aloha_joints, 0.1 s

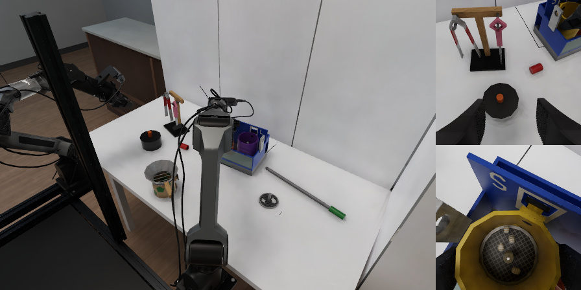R joints 36 128 -101 0 34 -1, 463 26 111, 44 32 -84, 60 -80 0, 88. L joints 16 45 -36 -35 46 50, 241 280 250, 71 -23 -67, -31 -95 0, 47. Camera -252 -534 764, 61 48 -63, 62 -78 0
[0.288, 0.781, -0.626, -0.608, 0.805, 0.869, 0.47, 0.637, 2.230, -1.765, -0.006, 0.594, -0.017, 0.88]

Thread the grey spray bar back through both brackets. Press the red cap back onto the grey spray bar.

[0.274, 0.780, -0.626, -0.593, 0.808, 0.854, 0.46, 0.637, 2.223, -1.764, -0.004, 0.613, -0.017, 0.89]
